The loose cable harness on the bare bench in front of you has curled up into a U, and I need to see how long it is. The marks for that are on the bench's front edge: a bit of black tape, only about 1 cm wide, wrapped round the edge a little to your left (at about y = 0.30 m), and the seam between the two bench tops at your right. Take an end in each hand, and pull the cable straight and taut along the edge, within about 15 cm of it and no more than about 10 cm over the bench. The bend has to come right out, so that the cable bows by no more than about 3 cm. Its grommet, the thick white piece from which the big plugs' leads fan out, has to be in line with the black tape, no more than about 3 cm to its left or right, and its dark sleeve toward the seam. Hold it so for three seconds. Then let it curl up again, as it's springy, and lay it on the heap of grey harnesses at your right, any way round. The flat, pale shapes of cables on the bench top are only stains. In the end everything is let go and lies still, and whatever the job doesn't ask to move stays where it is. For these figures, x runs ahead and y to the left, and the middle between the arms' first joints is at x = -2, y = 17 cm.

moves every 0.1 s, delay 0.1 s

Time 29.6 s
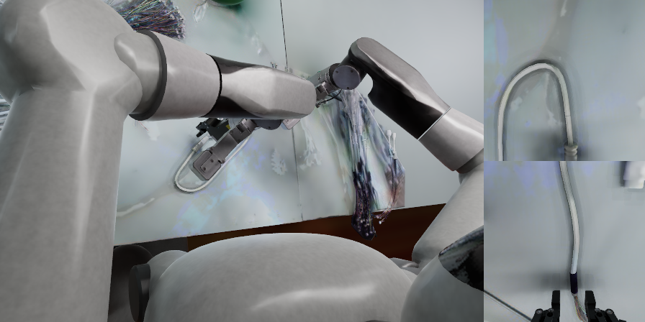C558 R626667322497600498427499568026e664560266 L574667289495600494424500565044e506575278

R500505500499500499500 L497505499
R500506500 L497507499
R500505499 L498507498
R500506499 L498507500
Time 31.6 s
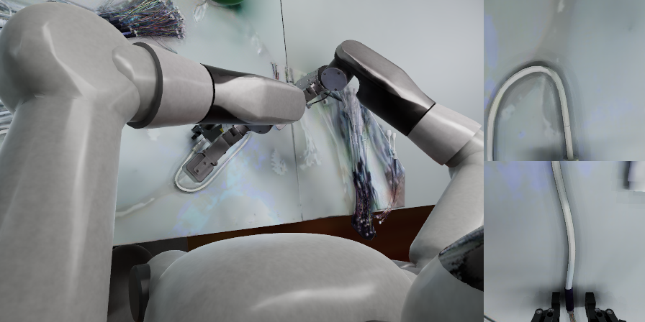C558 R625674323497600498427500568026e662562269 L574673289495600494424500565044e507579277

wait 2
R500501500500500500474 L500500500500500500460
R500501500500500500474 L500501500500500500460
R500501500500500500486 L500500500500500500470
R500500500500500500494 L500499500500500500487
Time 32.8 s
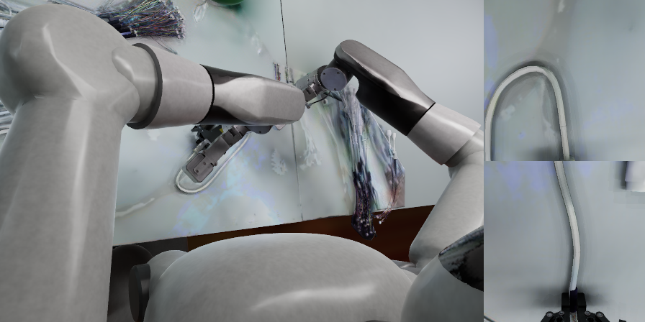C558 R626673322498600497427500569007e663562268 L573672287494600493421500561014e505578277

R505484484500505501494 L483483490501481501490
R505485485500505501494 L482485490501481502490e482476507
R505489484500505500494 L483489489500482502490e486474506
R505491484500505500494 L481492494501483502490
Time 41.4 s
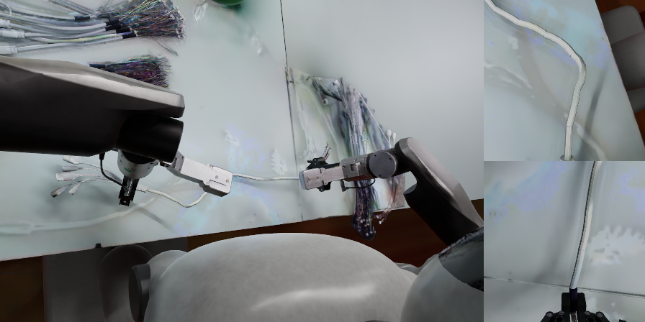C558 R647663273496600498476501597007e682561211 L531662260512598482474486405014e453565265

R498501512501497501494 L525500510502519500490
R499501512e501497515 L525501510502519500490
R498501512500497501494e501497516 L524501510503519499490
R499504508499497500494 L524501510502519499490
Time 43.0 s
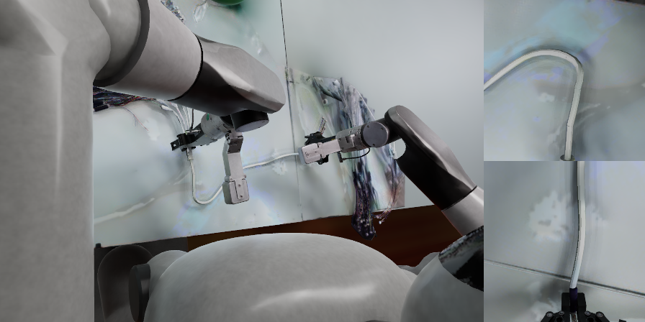C558 R651669293497600499465500594007e681563230 L563668287499600492402497480014e498560280

R497506505500498501494 L515505503499511498490
R496504502 L510502500499507499490
R496504501 L509503498499506499490
R496504502 L509504499500506499490e504511499
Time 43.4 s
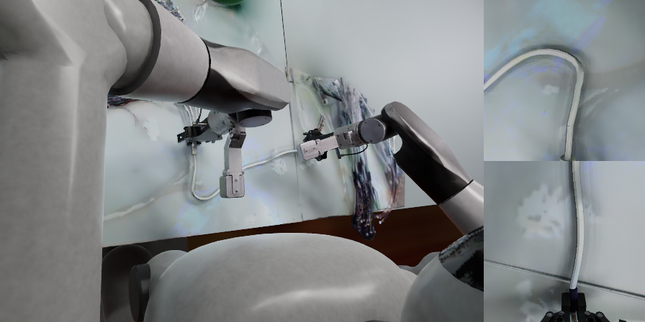C558 R652670295497600499464500593007e681563233 L566670289499600492400498491014e501564280

R496504502 L510503499500506499490e503513499
R496504502499498501494 L510503497498506498490
R496504501 L510503498499506498490
R496504502 L510503499499506499490
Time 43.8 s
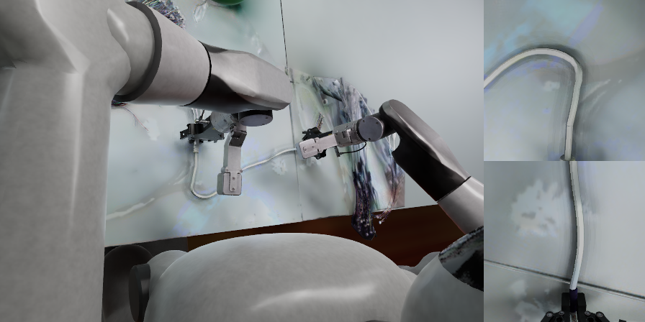C558 R652671296497600499463500593007e681563235 L568671291499600492400499497014e502567280

R496504501 L508502498499505499490
R495502500 L505501497499503499490e501507499
R495501498 L504500495e499507499
R495501498 L503500495
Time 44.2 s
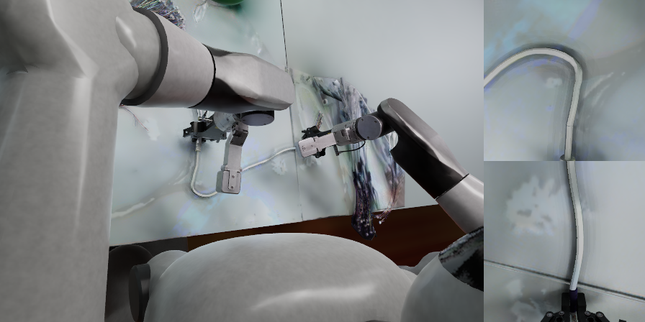C558 R652672297498600499463500593007e680564236 L570672291499600493400499502014e504568279

R495501498 L502500496
R495501498 L502500497
R496501499 L502500497
R496500499 L502500498
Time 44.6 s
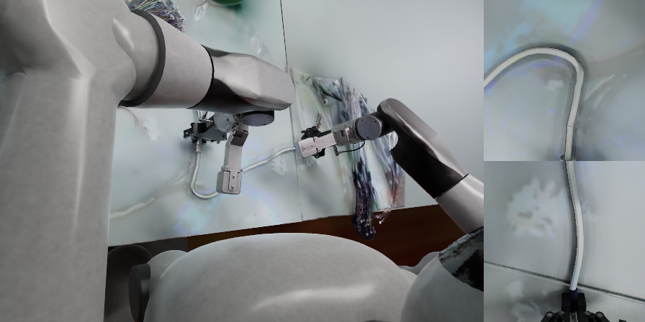C558 R652672297497600499463500593007e680564236 L571672291500600492400500503014e503569279

R497500500 L501500498
hold
hold
hold
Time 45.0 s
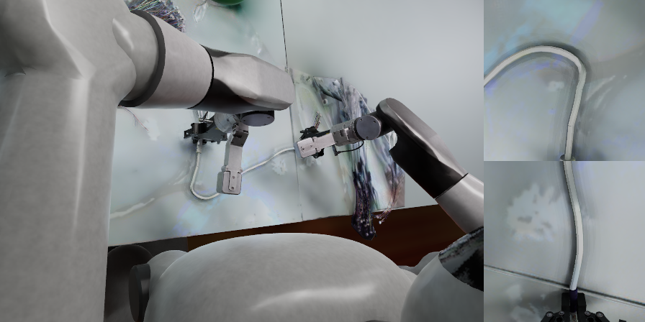C558 R651672297496600498463500593007e680564236 L571672291500600492400500503014e503569279

hold
R501500500500500500520 L500500499500500500525
R501500500500500500520 L500499500500500500525
R501499500500500500515 L500499500500500500520
hold
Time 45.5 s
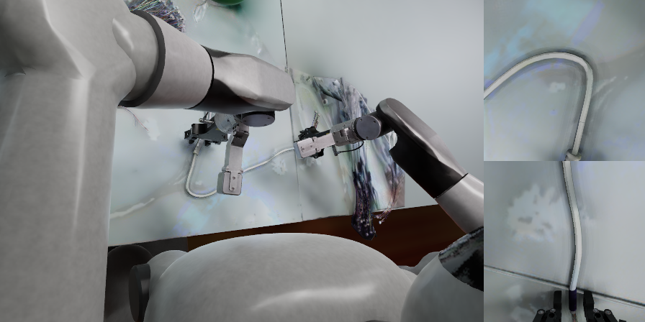C558 R651672297496600498462500593024e680564236 L571672290500600492400500503036e503569279

R497489498 L495484500500498500500
R493478497 L491468500500496500500
R484481496 L482467504501495500500
R478490493 L475473504501495500500
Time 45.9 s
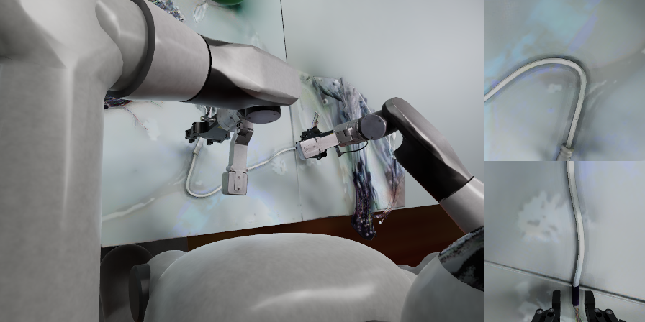C558 R648667295497600498463501593025e681563234 L568662290501600491400500498038e497564280

R478494491 L474478504500495500500
R477496491501498500500 L473482505500494500500
R473497490 L468485505500494500500
R471498488500498500500 L467486505500494499500
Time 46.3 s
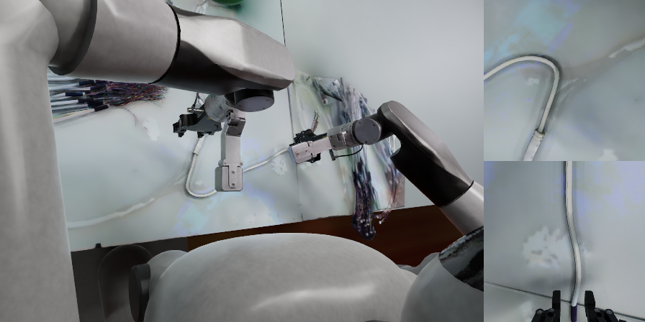C558 R640665291497600499462500593025e681563233 L558656290501600491400501492038e487558279

R470499487 L467486506500494499500e472476493
R470500487500498500500 L467487506499493499500e474473491
R469501486 L464487508500493500500
R469503486500497500500 L464488507500493500500
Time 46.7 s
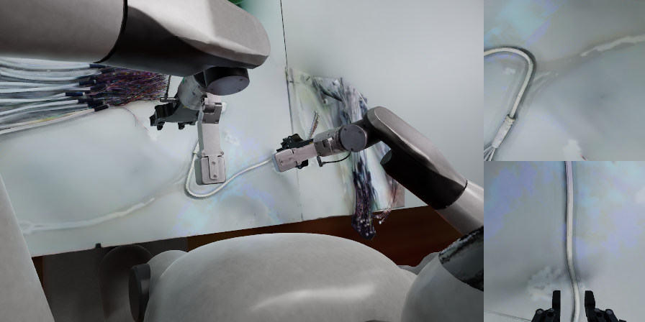C558 R628665286497600499461500592025e680564236 L544650292504599490402502482038e475550276

R469504486499497500500 L467488506500493500500
R473504487 L471490506500494500500
R482503491 L481494504500496500500e489485492
R485503492 L484496503500496500500e493484493
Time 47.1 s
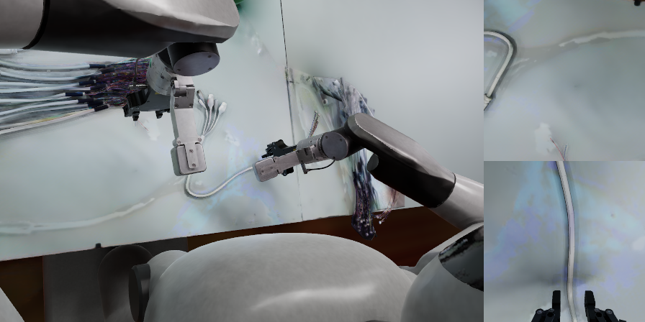C558 R617666281497600498459500591025e678565242 L532646294506599490404503473038e464546271

R485503493 L483495504500497500500
R485503492500498501500 L485496503
R488503494 L488497503500497500500
R491502495 L490497502
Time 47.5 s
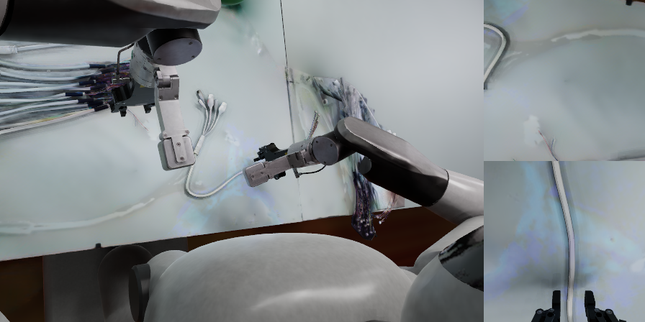C558 R612668278497600499458500591025e677566246 L526645295507599490405503469038e461542268

R492502495 L491498502e498490496
R492502495 L492498501500498500500e499490497
R492502495 L492498502
R493502496 L492498502
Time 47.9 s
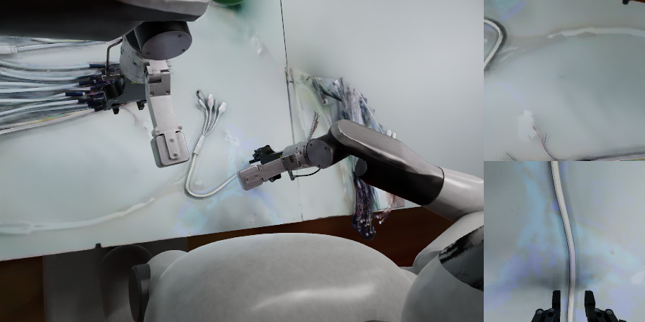C558 R609668277497600499458500591025e676567248 L523644295507599490406503466038e459540267

R495501497 L494498501500499500500
R497500498 L497499501
R498500499
Re500505498
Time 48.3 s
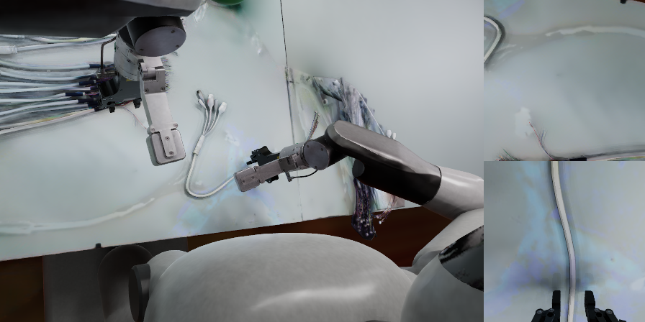C558 R608669277497600498458500591025e675568249 L522643295508599490406504466038e458540266

Re500505498
hold
hold
hold
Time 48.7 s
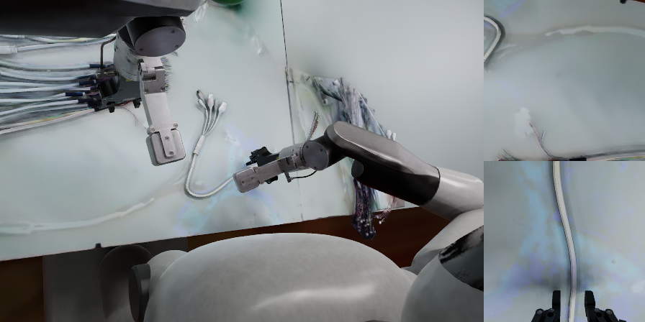C558 R607669276496600498458500591025e675568249 L522644295507599490406504466038e458540266

hold
hold
R499503500
R498506500500499499500
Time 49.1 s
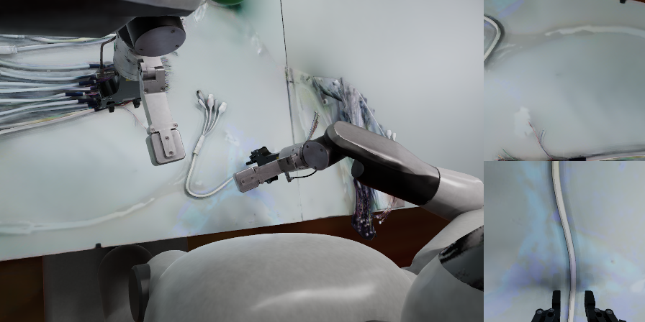C558 R607669276496600498458500591025e675569249 L522643295507599490406503466038e458540266

R498505500
R499506500
R500507501
R501506500
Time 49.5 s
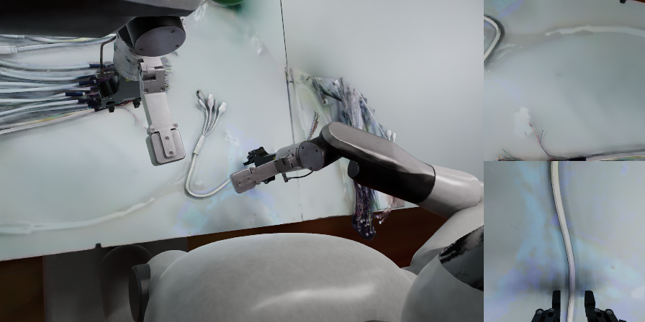C558 R607671276497600499457500590025e674570250 L522643295507599490406503466038e458540266

R500505499
R500506500
R500506500
R500505499
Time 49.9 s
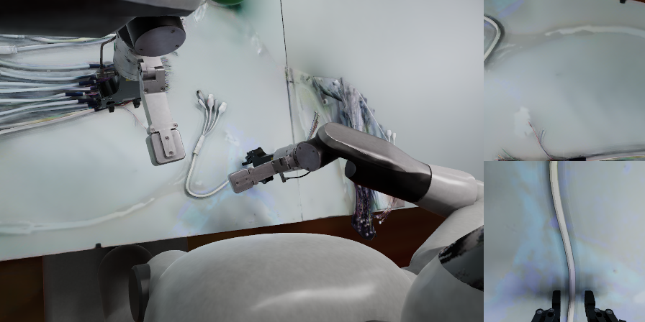C558 R607673276497600499457500590025e674570251 L522643295507599490406503466038e458540266

R500505499
R501505500
R500500500
hold
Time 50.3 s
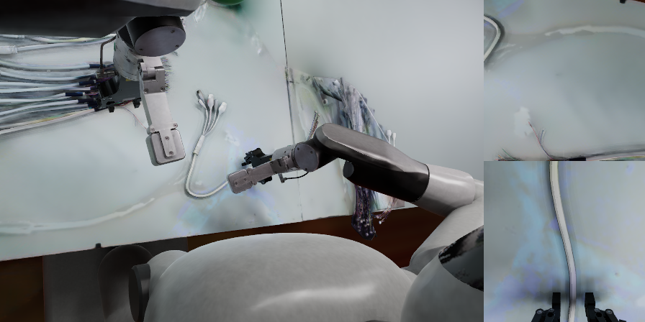C558 R607674276497600498457500590025e674571251 L522643295507599490406503466038e458540266

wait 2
R500501500500500500475
R500501500500500500475
R500501500500500500487
R500501500500500500495
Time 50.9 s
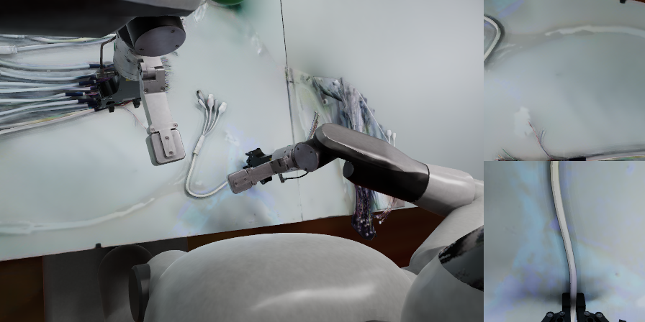C558 R606674276497600498457500590006e674571251 L522643295507599490406503466038e458540266

R500501500500500500495
R500500500500500500495
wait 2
R502485504499506502495
R503469508498511505495
R506457515500515506495
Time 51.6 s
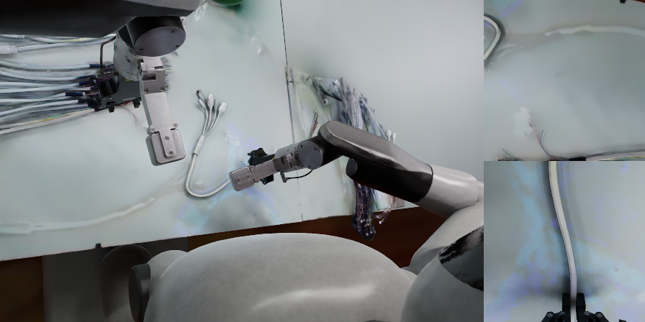C558 R607668277494600496465502593006e676569248 L522643295507599490406503466038e458540266

R508454516500516506495
R511453517501517506495
R514453517501518506495
R518452517502519506495
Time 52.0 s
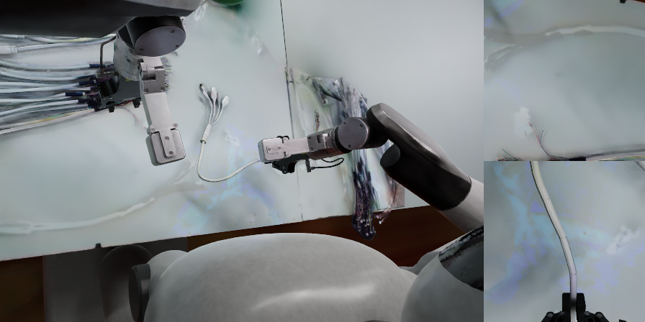C558 R610652281485599496485502599006e680564237 L522643295507599490406503466038e458540266

R520452519502519505495
R524452518503518505495
R527453519503519505495
R530456518503520505495
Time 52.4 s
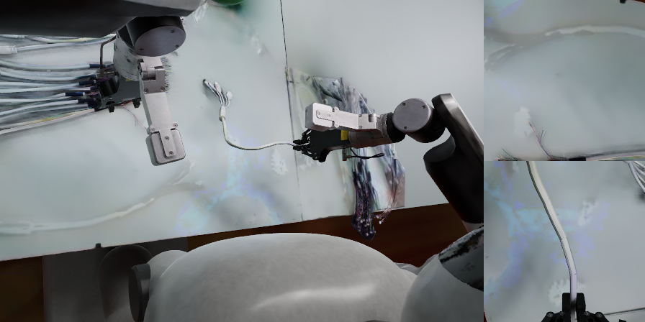C558 R618633287477597502512501599006e682561225 L522643295507599490406503466038e458540266

R531458517504519505495
R534463514504519504495
R536467512504519504495e498490475
R535474508503518503495e497486475
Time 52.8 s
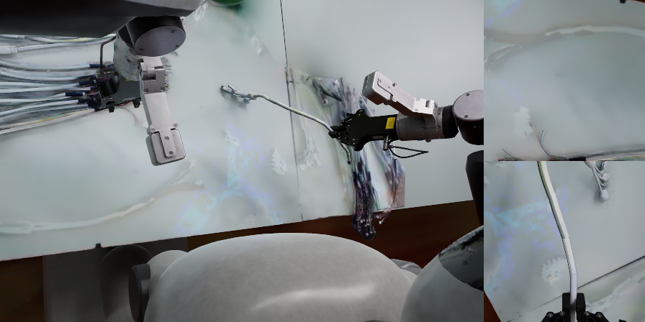C558 R631617294472595513538499592006e682561214 L522643295507599490406503466038e458540266

R537485502501517501495
R526490500501512501495
R527490501502511501495
R531488501503512502495e495487481
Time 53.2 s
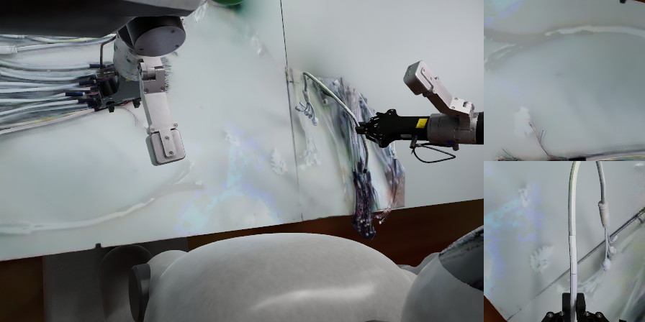C558 R645611296473594521558498581006e681557205 L522643295507599490406503466038e458540266

R534488501503513501495e494484481
R537492498501513500495
R536492498501512501495
R537491499502512501495
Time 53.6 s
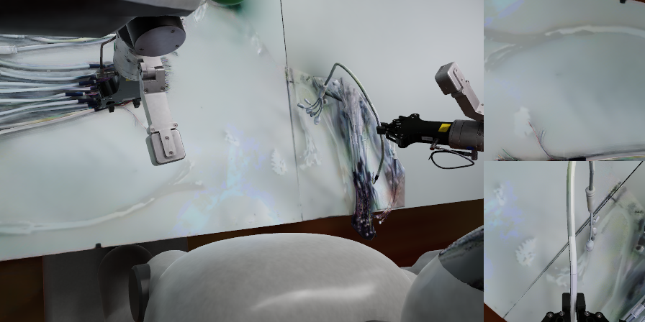C558 R657607296476593528570497571006e680553199 L522643295507599490406503466038e458540266

R522494499501508500495e496489491
R522495499501508500495e495487492
R531496497501509500495
R537493497502511500495
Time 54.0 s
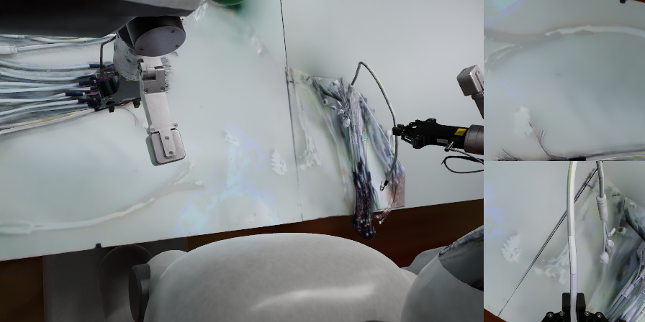C558 R670604296480592534580496560006e678550196 L522643295507599490406503466038e458540266

R522496498501507500495
R522496499501508500495
R530496498501511500495
R537495497501512500495e497492497
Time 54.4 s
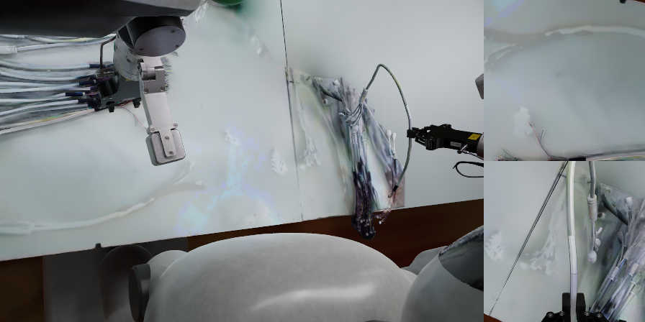C558 R680603296484592537586495550006e677549194 L522643295507599490406503466038e458540266

R522497498501507500495e498491498
R522502497500508500495
R529504496500511500495
R534505495500512500495
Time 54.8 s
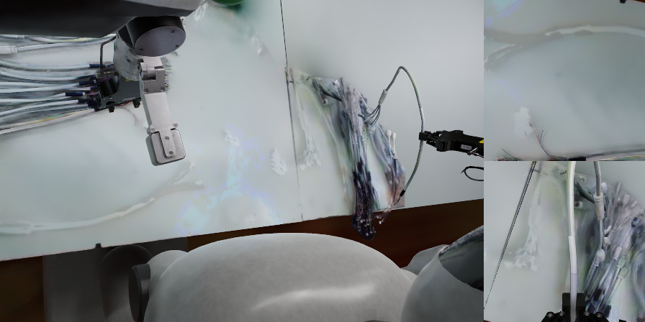C558 R692603295489591539592495538006e677548194 L522643295507599490406503466038e458540266

R530512496500511500495
R527520496500510500495
R523521495500509501495
R516525498499507501495
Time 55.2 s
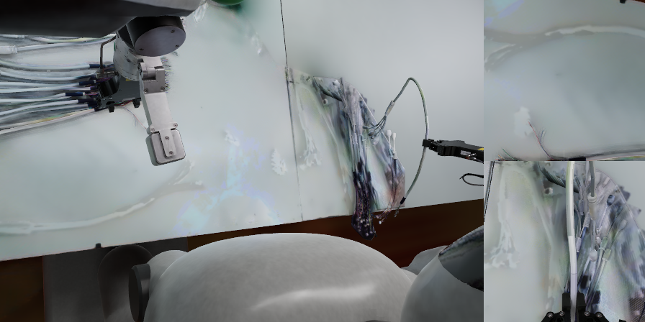C558 R704609294496592540597495523006e677550194 L522643295507599490406503466038e458540266

R510531502499505500495
R505528503499504501495
R500525510
R497526519499501501495
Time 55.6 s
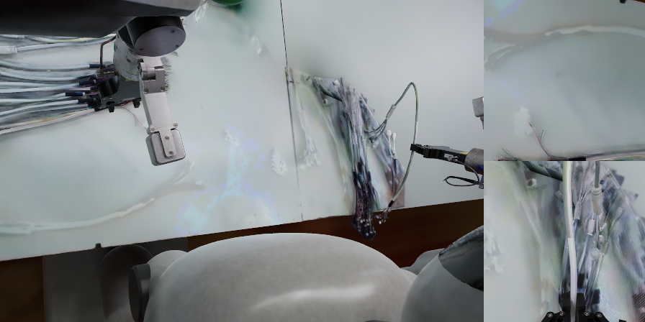C558 R709622295499592539599495514006e679553198 L522643295507599490406503466038e458540266

R494523521
R494523521498500501495
R495525522
R494523520499500501495
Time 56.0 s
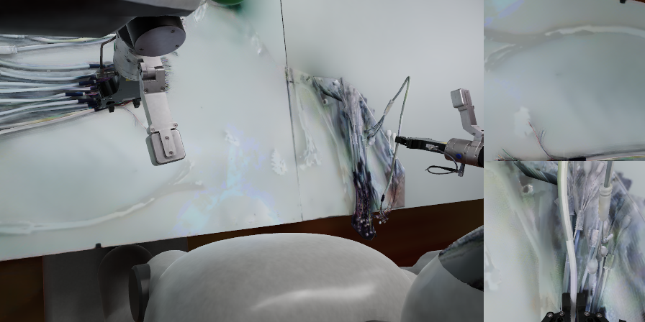C558 R707633304498593537599496514006e681556206 L522643295507599490406503466038e458540266

R495523519498501501495
R496526520497502501495
R495523517
R496524516497501501495
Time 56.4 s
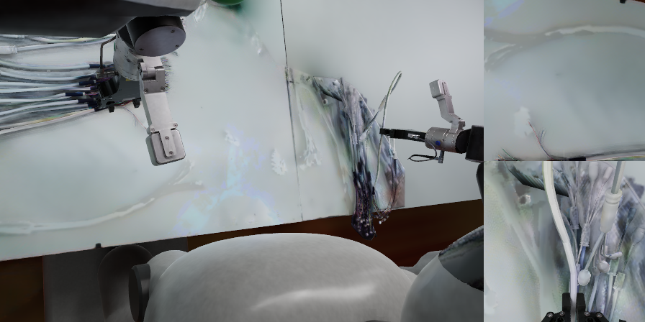C558 R705643311498594534599498512006e682559217 L522643295507599490406503466038e458540266

R498529516496502501495
R497524512497501500495
R498522508497501500495
R499522507497501500495
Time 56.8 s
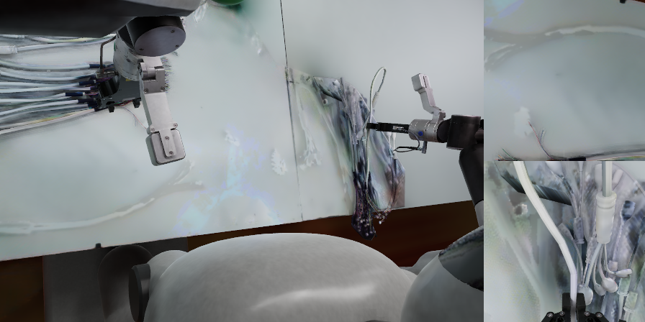C558 R704652317498595530600499510006e682561226 L522643295507599490406503466038e458540266

R499521506497500500495
R500514503
R500512501498501500495
R501511501498501500495
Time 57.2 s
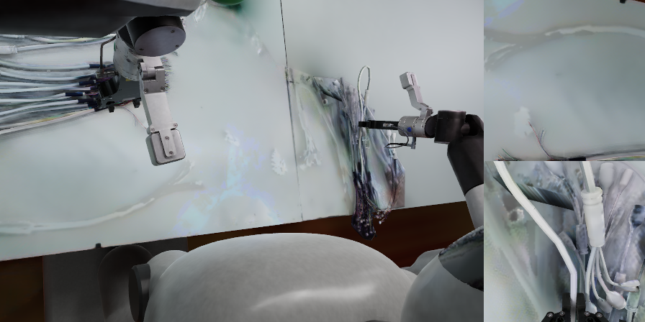C558 R704659319498596528600499509006e681563232 L522643295507599490406503466038e458540266

R501510500
R501509500498500501495
R501509499
R501508500
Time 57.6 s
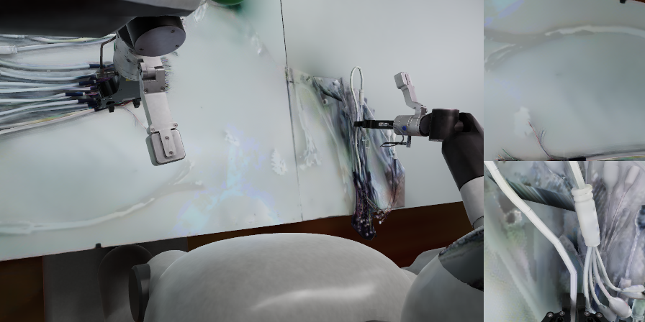C558 R703662320497596526600501510006e680564235 L522643295507599490406503466038e458540266

R502508499498501499495
R503506499
R503504497
R504502496
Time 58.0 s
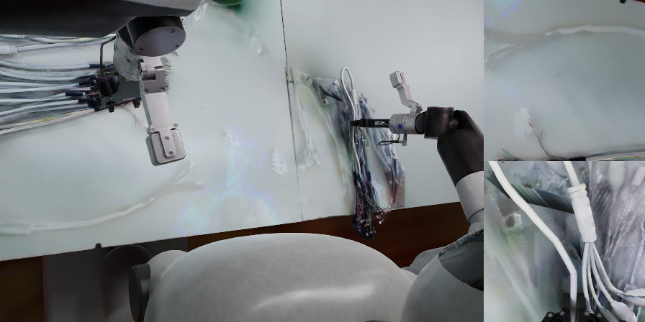C558 R703664321497597525600501509006e680565238 L522643295507599490406503466038e458540266

R504501496
R504501496
R504501496
R504501497
R504501497
R504501497
R504500497
R504500497
R503500498
R501484494502501500495
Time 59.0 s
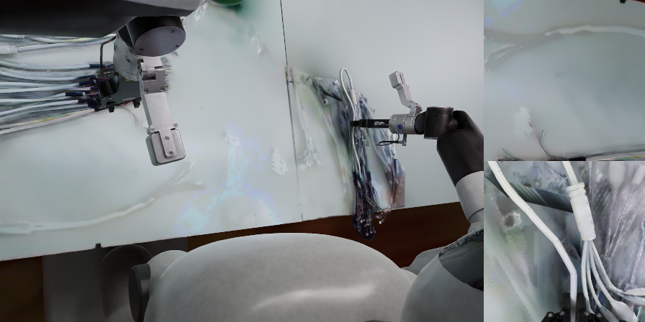C558 R703664321497597525600501509006e680565236 L522643295507599490406503466038e458540266

R499467490504500500495
R499453489506500500495
R498449487506500501495
R501448483506499500495
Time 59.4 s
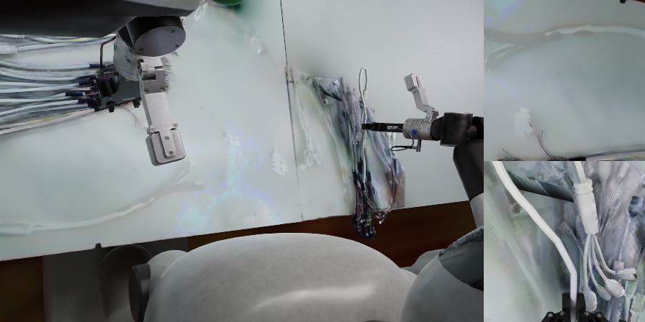C558 R704652315498596528600499509006e682561225 L522643295507599490406503466038e458540266

R504449480505499498495
R505448479505499498495
R505447480505499499495
R508446481505499499495e493481471
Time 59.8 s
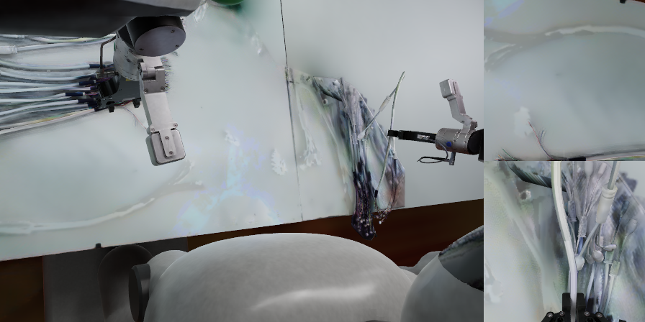C558 R706631305500594533599496510006e682557210 L522643295507599490406503466038e458540266

R510447483506499499495e492478475
R514451482504499499495
R517452484503499499495
R523458488503501500495
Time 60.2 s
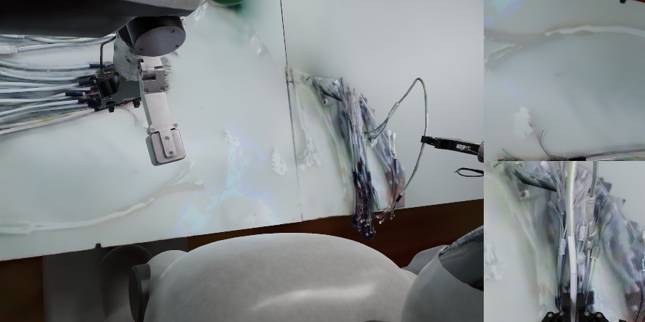C558 R712611297501592539599495511006e679550200 L522643295507599490406503466038e458540266

R528465490502502500495
R517481495
R503493501
R496498503
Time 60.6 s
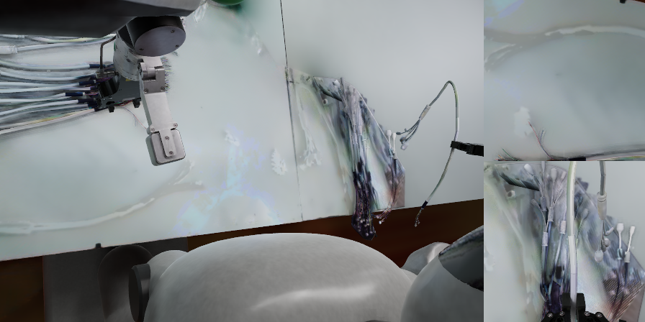C558 R721600293502592540600494508006e678546200 L522643295507599490406503466038e458540266

R496498503
R496498503
R496498503
R497498503
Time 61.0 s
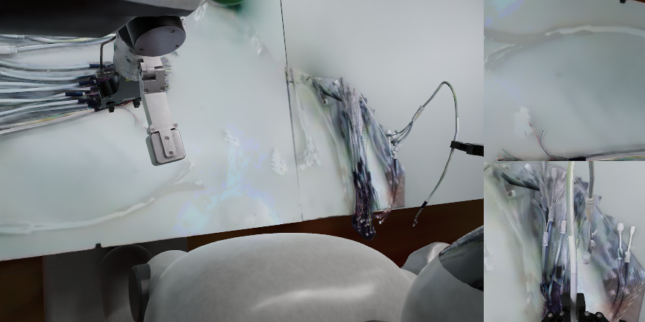C558 R721600293502592540600494508006e678546200 L522643295507599490406503466038e458540266

R498499503
R499499502
hold
hold
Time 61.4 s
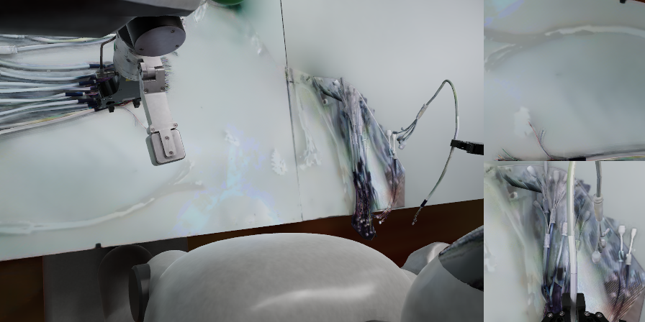C558 R720600294501591541599495509006e678546200 L522643295507599490406503466038e458540266

hold
hold
hold
hold
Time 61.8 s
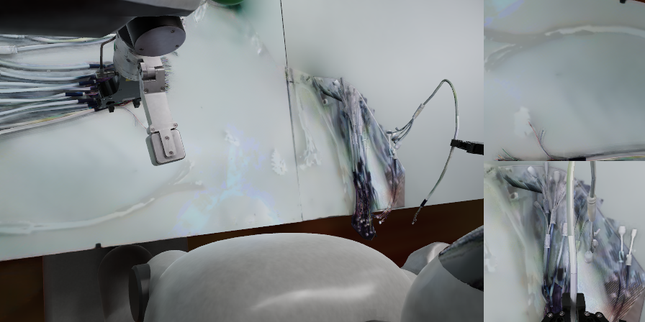C558 R720600294501591541599495509006e678546200 L522643295507599490406503466038e458540266

hold
hold
hold
hold
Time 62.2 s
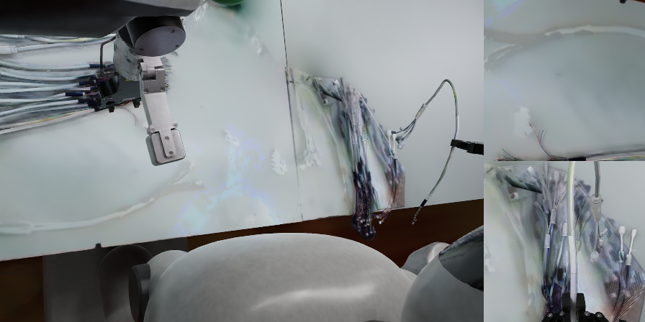C558 R720599294501591541599495509006e678546200 L522643295507599490406503466038e458540266

hold
hold
hold
hold
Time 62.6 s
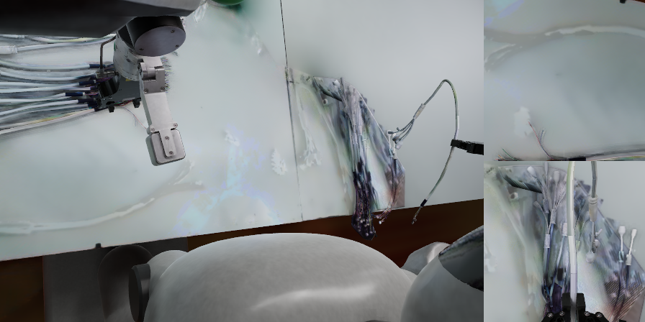C558 R720600294501591541599495509006e678546200 L522643295507599490406503466038e458540266

hold
hold
hold
hold
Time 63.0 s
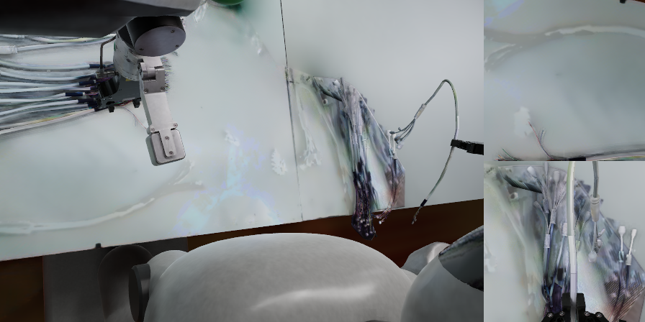C558 R720600294501591541599495509006e678546200 L522643295507599490406503466038e458540266

hold
hold
hold
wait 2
R498515499
